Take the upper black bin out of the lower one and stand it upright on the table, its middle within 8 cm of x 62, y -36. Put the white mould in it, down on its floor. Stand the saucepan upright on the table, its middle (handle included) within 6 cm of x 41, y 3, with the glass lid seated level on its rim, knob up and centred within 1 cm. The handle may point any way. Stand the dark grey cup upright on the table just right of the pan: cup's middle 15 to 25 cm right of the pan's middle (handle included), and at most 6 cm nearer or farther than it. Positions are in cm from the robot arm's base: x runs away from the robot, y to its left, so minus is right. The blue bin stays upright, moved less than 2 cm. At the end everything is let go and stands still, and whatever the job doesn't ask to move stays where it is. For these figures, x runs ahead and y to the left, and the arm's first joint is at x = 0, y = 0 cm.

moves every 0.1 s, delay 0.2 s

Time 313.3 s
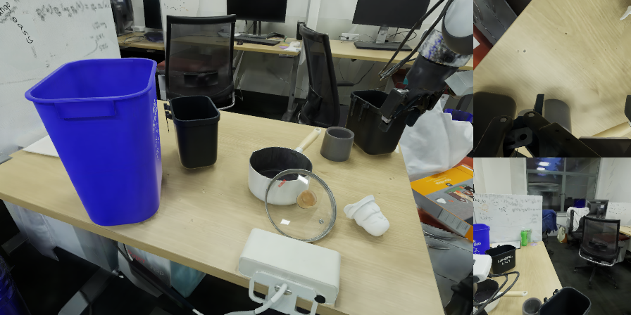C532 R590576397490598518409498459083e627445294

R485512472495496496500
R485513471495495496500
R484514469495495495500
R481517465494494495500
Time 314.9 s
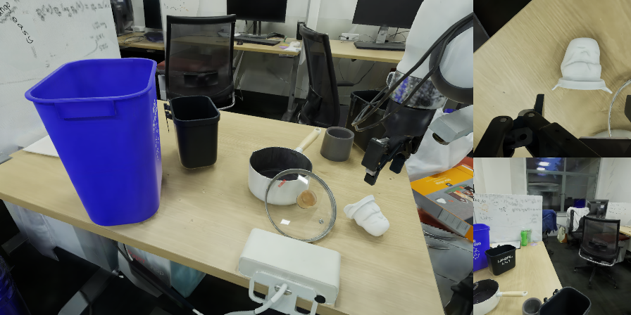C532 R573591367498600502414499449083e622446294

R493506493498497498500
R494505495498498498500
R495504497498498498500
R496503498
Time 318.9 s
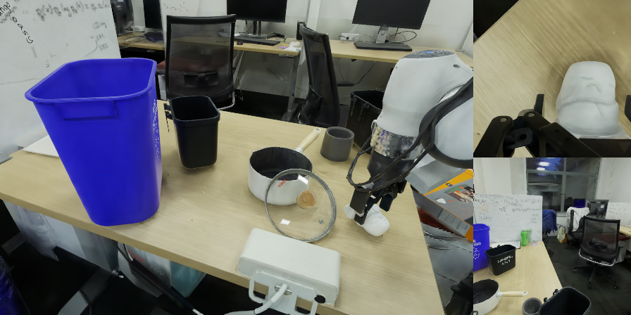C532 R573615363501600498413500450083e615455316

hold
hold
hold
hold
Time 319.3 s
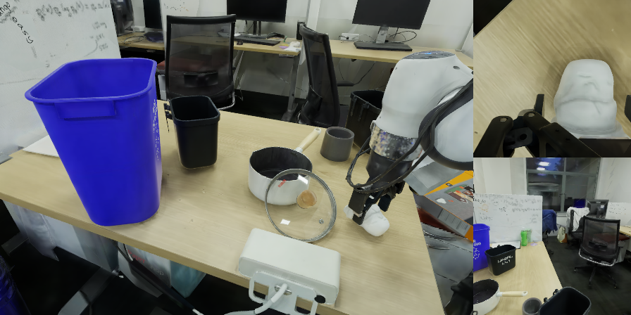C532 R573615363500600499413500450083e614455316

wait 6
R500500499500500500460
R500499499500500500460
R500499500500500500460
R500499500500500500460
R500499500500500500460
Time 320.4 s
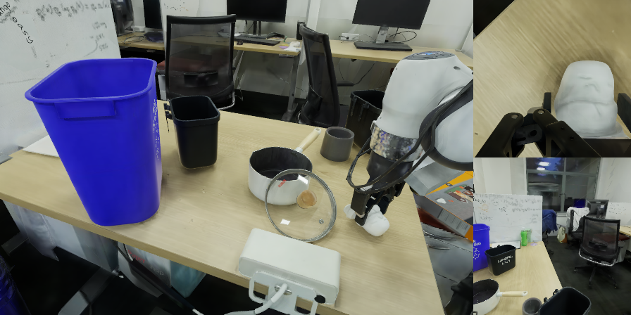C532 R573615363500600499413500450065e614455316

R500500499500500500460
R500500499500500500460
R500500499500500500460
R500500499500500500460
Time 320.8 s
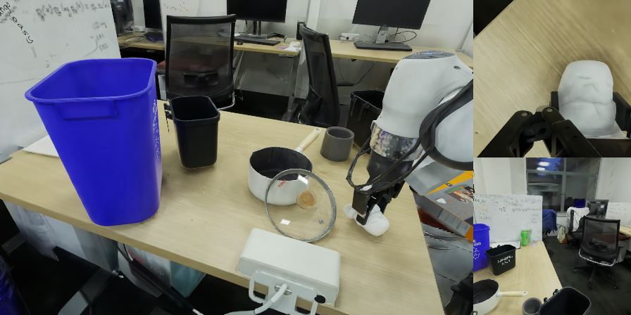C532 R573615363500600499413500450056e614455316

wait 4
R500490499
R501480499
R504461507500497500490
R509444515500495500490
R516443526500490499490
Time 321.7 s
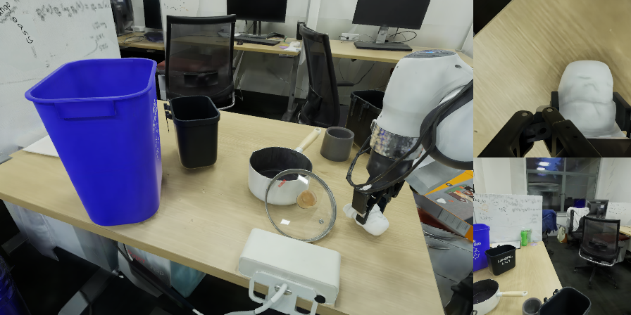C532 R572614363500600499413499450056e615454314

R520448534500487499490
R521458537499484499490
R514472528498488499490
R511477529498487500490
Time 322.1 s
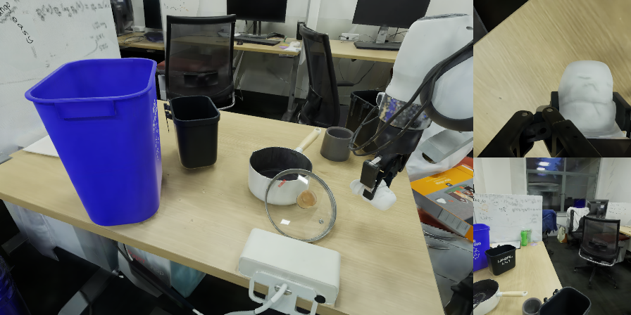C532 R576600371500600501418500443056e620449306

R510477532497486500490
R513474537497485500490
R510477531497488500490
R511476533497488500490
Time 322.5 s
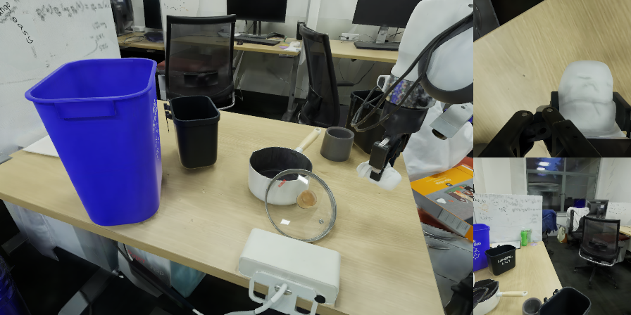C532 R580594379500600501426501433056e622448304

R511476534497486501490
R513473539497485501490
R510478531497488501490
R510479533497488501490
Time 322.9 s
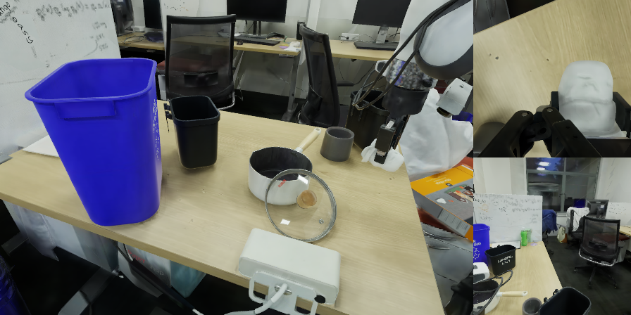C532 R584588389501600502435502424056e624448305

R509479534497486501490
R511477539496484501490
R508482533496488501490
R509482535496488501490
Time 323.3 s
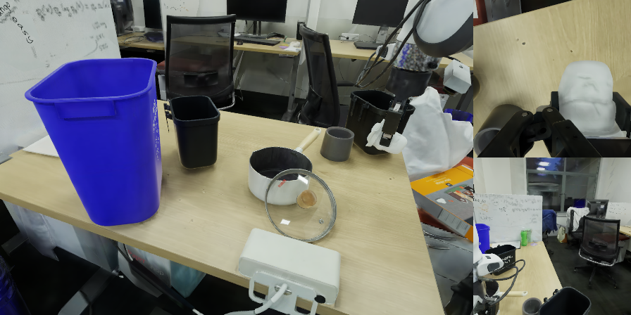C532 R588582398502600502445503417056e625448306

R509482537496486501490
R511479541496484501490
R509483534497487502490
R510483536497487502490
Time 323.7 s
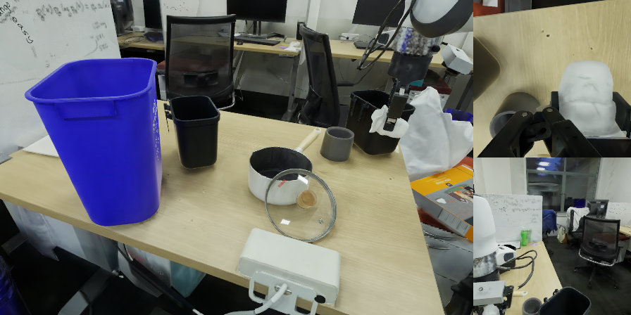C532 R592576407502600502455503411056e626449308

R511484538497486501490
R512481543496484501490
R509485535496487501490
R511488539497486501490
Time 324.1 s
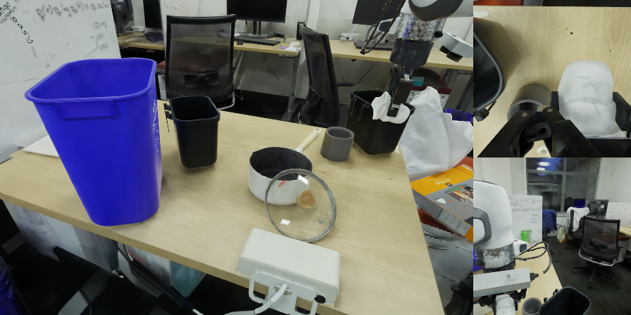C532 R595571416502600502467503406056e627451312

R513490541497485501490
R515490546497483501490
R512492538497487501490
R513495541497486501490
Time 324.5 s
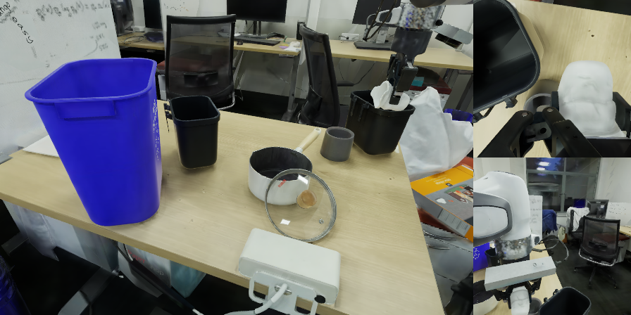C532 R599567426501600502479502402056e628453317

R514498543497485501490
R516499548497483501490
R512500540497487501490
R512502541497487501490
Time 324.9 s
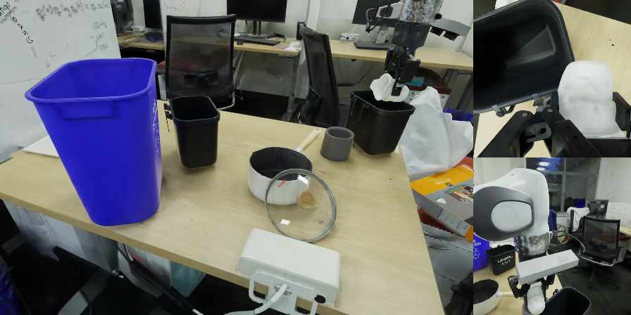C532 R604565436501600502492502400056e629457324

R511503539497487501490
R511502538497486501490
R511502536497488501490
R509502530497490501490
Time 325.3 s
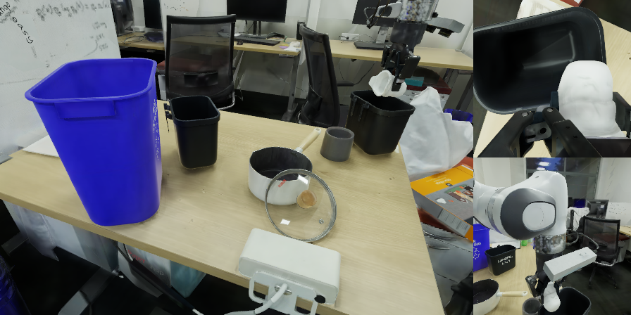C532 R607566446502600502504502400056e630462332

R507502526497491501490
R506502522497492501490
R505501519497493501490
R504501516498494502490
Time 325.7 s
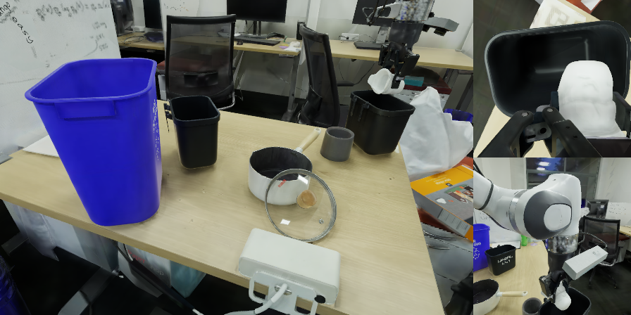C532 R610566454502600502512501401056e631468337

R504501515498494502490
R505501514498494502490
R505500513497495501490
R504500511497495501490
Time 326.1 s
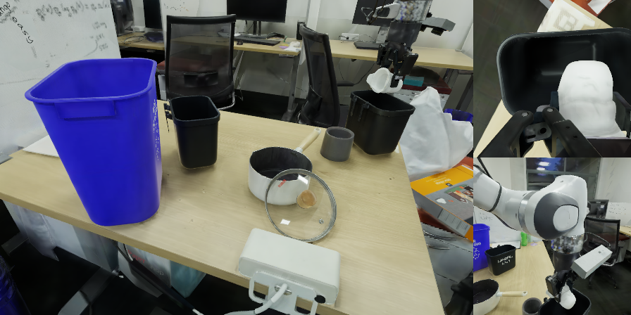C532 R611567457502600502516501401056e631471340

R502500509497496501490
R501501506498497502490
R500501505498497502490
R500500503498497502490
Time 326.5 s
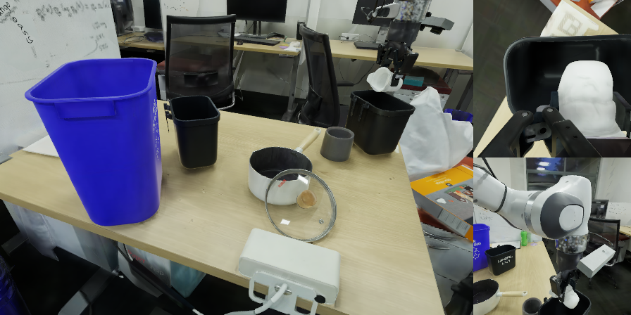C532 R612567459502600501518501402056e632473342

R500500503498498502490
R500500503498498502490
R499500503
R498500502
